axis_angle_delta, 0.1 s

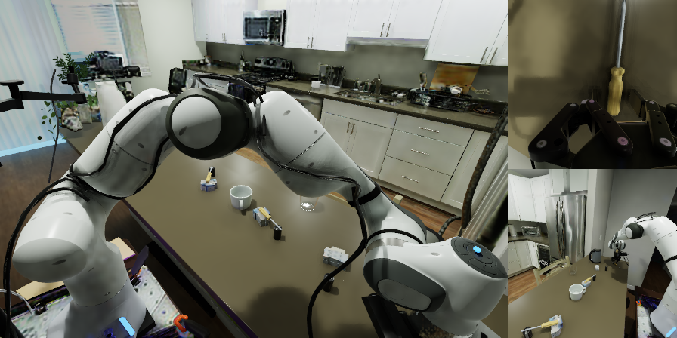R 390 -553 12, 1 0 -100, 69 72 0, 50. Camera -17 -497 628, 62 61 -49, 71 -71 2

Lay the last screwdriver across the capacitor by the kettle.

position: -0.1 0.3 0.1; rotation: 0.84 0.52 -0.16 0.1; gripper: 0.9
